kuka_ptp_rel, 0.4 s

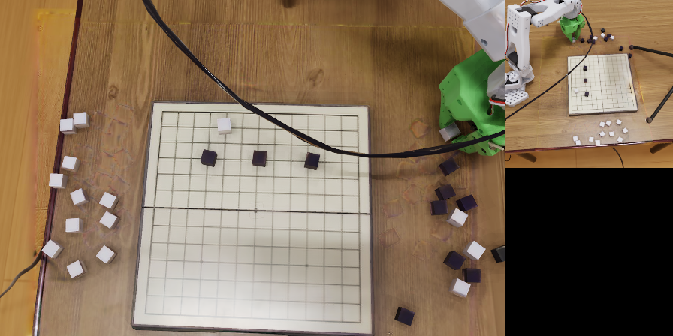R joints -45 25 -7 72 -11, 169 168 15, -2 -1 -100, -85 -53 2, 10. Camera 297 14 417, -24 -5 -97, -3 100 -4

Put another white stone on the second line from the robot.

PTP_REL {A1 6.51, A2 -15.91, A3 9.06, A4 6.50, A5 -1.13}
GRIP(0.0)
